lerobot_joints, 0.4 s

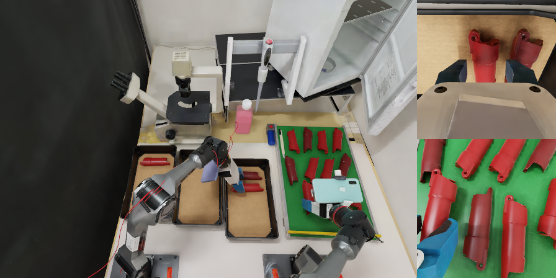R joints -48 48 -29 32 57 77, 207 -338 86, 57 0 -82, 0 -100 0, 32. L joints -38 118 -95 -15 63 13, 304 -88 50, 1 -31 -95, 100 0 2, 45. Camera -117 25 1007, 56 2 -83, 1 -100 -2
{"right_j1.pos": -47.9, "right_j2.pos": 47.8, "right_j3.pos": -29.3, "right_j4.pos": 31.8, "right_j5.pos": 56.7, "right_j6.pos": 76.7, "right_grip.pos": 25, "left_j1.pos": -37.8, "left_j2.pos": 117.8, "left_j3.pos": -95.4, "left_j4.pos": -15.1, "left_j5.pos": 63.0, "left_j6.pos": 13.3, "left_grip.pos": 35}

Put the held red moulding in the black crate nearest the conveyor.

{"right_j1.pos": -30.0, "right_j2.pos": 42.9, "right_j3.pos": -34.6, "right_j4.pos": 22.5, "right_j5.pos": 59.2, "right_j6.pos": 88.4, "right_grip.pos": 20, "left_j1.pos": -37.8, "left_j2.pos": 108.6, "left_j3.pos": -94.1, "left_j4.pos": -13.8, "left_j5.pos": 66.3, "left_j6.pos": 16.4, "left_grip.pos": 35}
